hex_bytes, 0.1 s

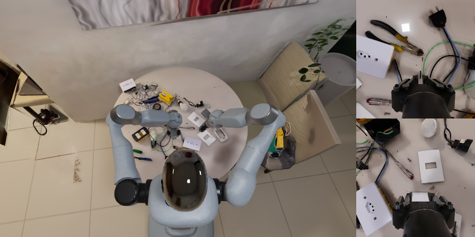R 173 1330 611, -19 96 21, 75 0 67, 44. L -31 1366 552, 0 100 -1, -100 0 -3, 13. Camera 1378, 0 89 46, 100 0 0

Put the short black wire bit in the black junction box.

80080080080080080091C8007FC7FC7FF7FE808E4E
